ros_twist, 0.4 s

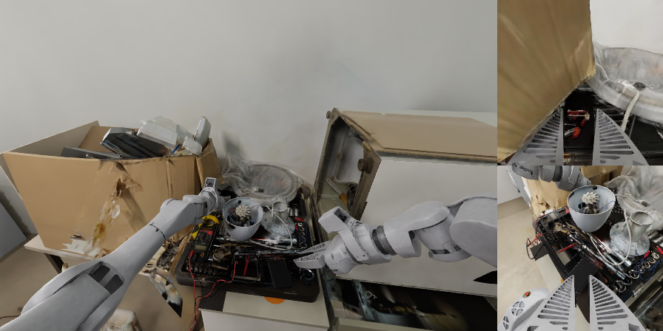R 432 -126 127, 39 50 -77, 75 -66 -4, 23. L 813 153 57, 84 -15 -52, -17 -99 1, 54. Base. Camera 45 31 644, 88 0 -47, 0 -100 1

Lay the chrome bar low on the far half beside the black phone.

right_twist: {linear: {x: 0.050, y: 0.122, z: -0.059}, angular: {x: -0.32, y: 0.26, z: 0.50}}
right_gripper: {position: 0.020}
left_twist: {linear: {x: -0.194, y: 0.054, z: 0.054}, angular: {x: 0.01, y: 0.10, z: -0.01}}
left_gripper: {position: 0.045}
cmd_vel: {linear: {x: 0.000, y: 0.000}, angular: {z: 0.002}}
